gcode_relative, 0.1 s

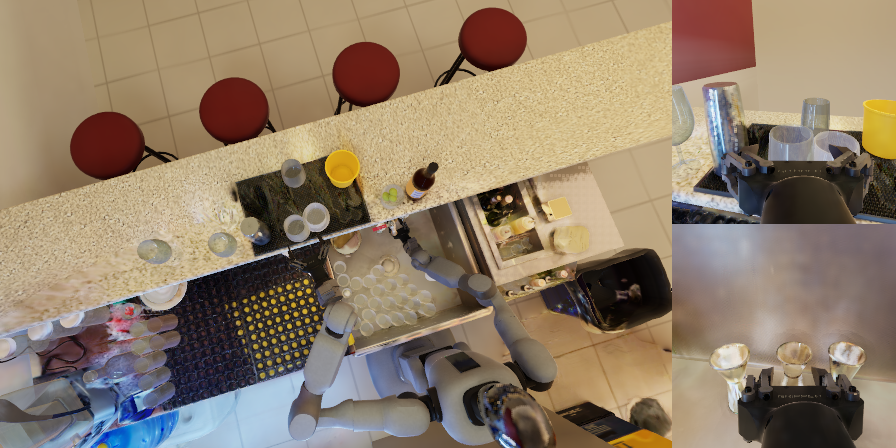R 705 -57 55, 86 13 -50, 15 -99 0, 54. L 643 400 746, 95 17 -25, 17 -98 0, 99. Camera 449 338 1949, 17 -5 -98, -29 -96 0

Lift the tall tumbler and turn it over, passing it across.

T1 G91 G1 X-5.0 Y-0.7 Z2.6 A0.0 B0.0 C0.0 S54.8
T2 G91 G1 X6.0 Y1.2 Z-1.5 A0.0 B0.0 C0.0 S99.6
